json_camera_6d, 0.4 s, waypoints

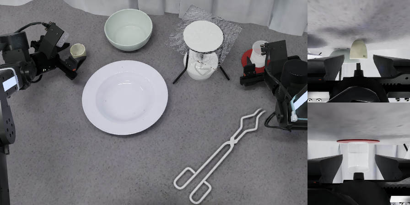R 292 -120 1019, -17 -63 76, -98 20 -6, 71. L -221 -140 1049, 60 -34 73, -75 -56 35, 68. Camera 877, -4 -49 -87
{"right": {"position": [0.292, -0.120, 1.019], "rotation": [0.112, 0.750, 0.652, -0.979, 0.195, -0.057], "gripper": 0.071}, "left": {"position": [-0.221, -0.140, 1.049], "rotation": [-0.289, 0.754, 0.590, -0.748, -0.562, 0.352], "gripper": 0.068}}

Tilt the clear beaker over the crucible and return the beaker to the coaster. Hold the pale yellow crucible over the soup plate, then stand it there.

{"right": {"position": [0.292, -0.126, 1.031], "rotation": [0.105, 0.752, 0.651, -0.981, 0.186, -0.056], "gripper": 0.067}, "left": {"position": [-0.215, -0.143, 1.059], "rotation": [-0.284, 0.764, 0.579, -0.759, -0.548, 0.350], "gripper": 0.063}}
